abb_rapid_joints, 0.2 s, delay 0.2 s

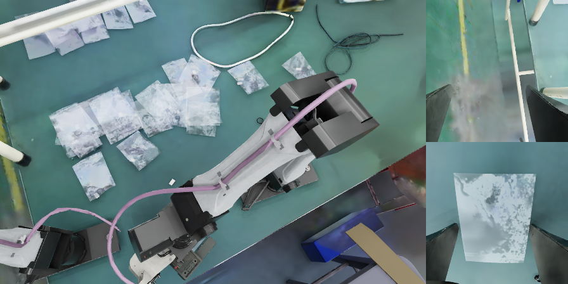R joints 100 88 43 -28 -7 -18, -57 3 19, -17 28 -94, 87 49 -1, 86. L joints 60 94 106 -64 46 44, 276 534 320, 84 2 -54, 1 -100 -2, 87. Camera -113 -37 709, 36 -14 -92, -33 -94 1
T_ROB_R: MoveAbsJ [100.0,87.7,43.4,-27.8,-6.7,-17.9], vmax, fine, tool0;
T_ROB_R: g_MoveTo 85.7;
T_ROB_L: MoveAbsJ [60.4,93.7,106.4,-64.4,46.3,43.7], vmax, fine, tool0;
T_ROB_L: g_MoveTo 87.0;

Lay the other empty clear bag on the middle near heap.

T_ROB_R: MoveAbsJ [100.0,87.7,43.4,-27.4,-6.7,-17.9], vmax, fine, tool0;
T_ROB_R: g_MoveTo 68.8;
